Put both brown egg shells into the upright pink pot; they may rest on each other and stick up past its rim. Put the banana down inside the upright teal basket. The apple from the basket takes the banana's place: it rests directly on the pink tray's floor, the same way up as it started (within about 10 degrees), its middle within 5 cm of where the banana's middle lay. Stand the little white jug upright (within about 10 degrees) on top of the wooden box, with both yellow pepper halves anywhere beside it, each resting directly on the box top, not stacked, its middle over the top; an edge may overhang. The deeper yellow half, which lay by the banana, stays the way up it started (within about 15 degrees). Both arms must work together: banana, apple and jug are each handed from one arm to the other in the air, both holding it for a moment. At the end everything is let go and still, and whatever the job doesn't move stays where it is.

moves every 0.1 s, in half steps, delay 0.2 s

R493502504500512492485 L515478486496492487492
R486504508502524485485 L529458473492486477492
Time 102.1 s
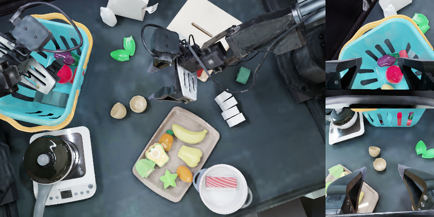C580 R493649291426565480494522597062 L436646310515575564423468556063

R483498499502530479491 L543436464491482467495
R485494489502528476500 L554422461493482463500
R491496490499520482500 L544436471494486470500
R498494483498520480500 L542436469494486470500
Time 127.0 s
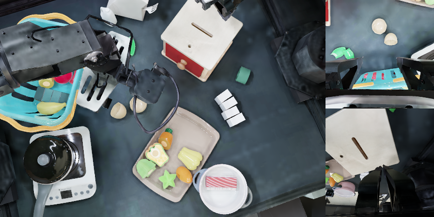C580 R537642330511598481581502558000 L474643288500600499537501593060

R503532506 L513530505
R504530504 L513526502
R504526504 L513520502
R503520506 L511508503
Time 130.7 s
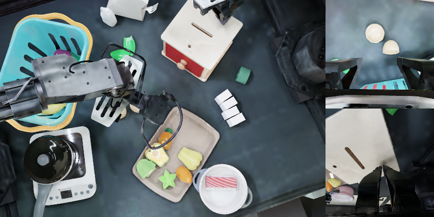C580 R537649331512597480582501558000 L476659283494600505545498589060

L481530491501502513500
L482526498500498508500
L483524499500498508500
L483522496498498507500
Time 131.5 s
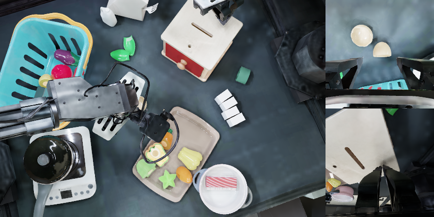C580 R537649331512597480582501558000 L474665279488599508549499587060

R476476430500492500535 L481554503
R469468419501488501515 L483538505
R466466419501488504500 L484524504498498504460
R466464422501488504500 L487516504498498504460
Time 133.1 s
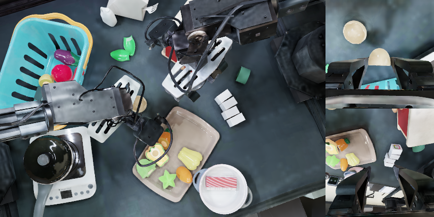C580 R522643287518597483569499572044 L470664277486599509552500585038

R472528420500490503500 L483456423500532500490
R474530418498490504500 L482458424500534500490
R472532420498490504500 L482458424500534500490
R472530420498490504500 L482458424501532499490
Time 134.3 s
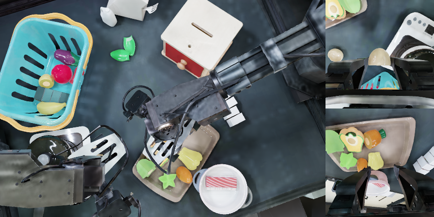C580 R513660259521597486560499580044 L465650251490599513581501559038

R498502483 L499496493
R499504484 L500496494
R501504483 L500496494
R505508485
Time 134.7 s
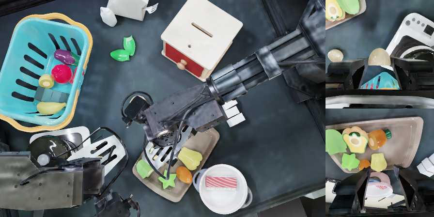C580 R512662257520597486559499580044 L464650250490599513581501559038

R506508486
R506504489
R507498490
R506494492
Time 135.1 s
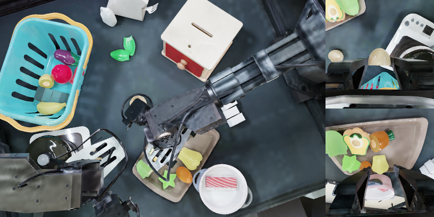C580 R512665256520597486559500580044 L464649250490599513581501558038

R505494490
R505492490
R505492490
R503492492
R500492494
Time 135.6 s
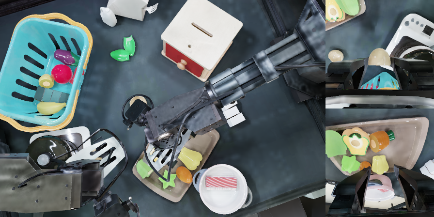C580 R512665256520597486559500581044 L464649250490599513581501558038

R500494497
R499494499
R499494499
R499494499
R500496500
hold
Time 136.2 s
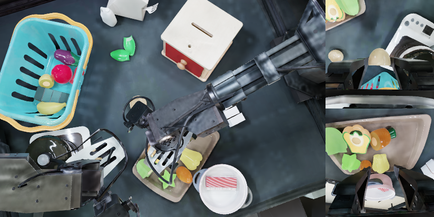C580 R513665255519597486559500581044 L464649250490599513581501558038

hold
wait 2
R503516497500502503500
R506530495503502506500
R505524493
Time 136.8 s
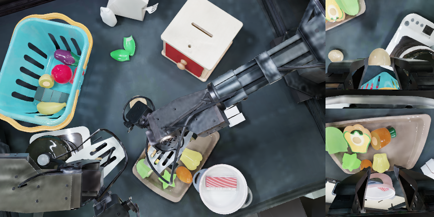C580 R513665255519597486559500581044 L464649250490599513581501558038

R505516493
R501508499
R501506501
R501508501
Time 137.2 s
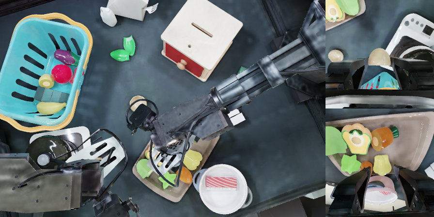C580 R514667254516598486560502580044 L464649250490599513581501558038

R500512503
R503522500
R504530499
R507536496
R507536496
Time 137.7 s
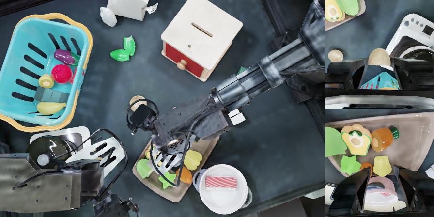C580 R514668254515598486560502580044 L464649250490599513581501558038

R507530499
R507530499
R507528499
R507530499
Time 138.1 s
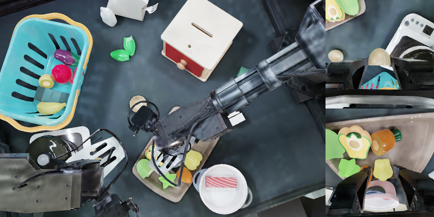C580 R514672253515598486560502580044 L464649250490599513581501558038

R509530498
R507524499
R507520499
R506514500
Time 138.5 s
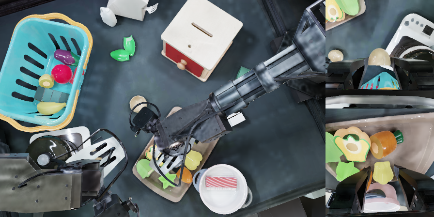C580 R514674253515598486560502580044 L464649250490599513581501558038

R506516500
R506514500
R506514500
R503510500
R501506499
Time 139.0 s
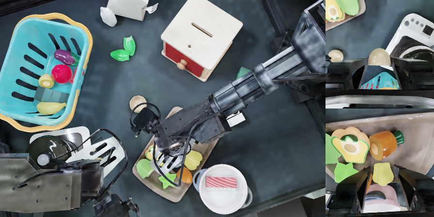C580 R515675253515598486560502580044 L464649250490599513581501558038

hold
hold
hold
hold
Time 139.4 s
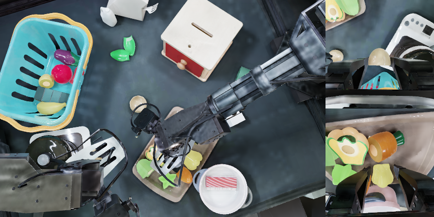C580 R515677253516598487560501580044 L464649250490599513581501558038

R504498496500494500500
R510498491500490500500
R510502493500492500500
R506500497
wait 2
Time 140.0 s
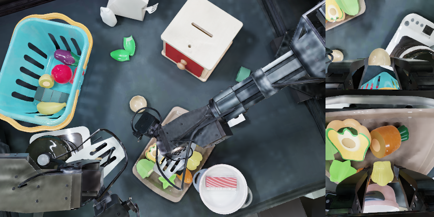C580 R516677252517598487556501583044 L464649250490599513581501558038

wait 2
R499498501500500500460
R499498501500500500460
R499498501500500500462
R499498501500500500462
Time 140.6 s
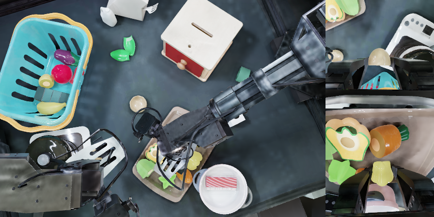C580 R517677252517598487556501583038 L464649250490599513581501558038

R497498503500500500462
R499494501
R496488501
R488456505
R483424508
R479416506
